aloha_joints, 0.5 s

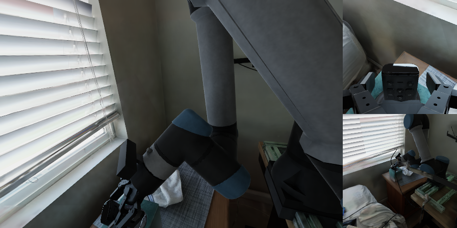R joints -185 -51 149 -228 -64 -28, 449 208 161, 61 39 -69, 55 -84 1, 74. Camera 227 361 490, 33 -87 -38, -94 -32 -7
[-3.222, -0.891, 2.604, -3.980, -1.111, -0.497, 0.87]

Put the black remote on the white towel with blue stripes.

[-3.221, -0.887, 2.602, -3.981, -1.113, -0.496, 0.35]
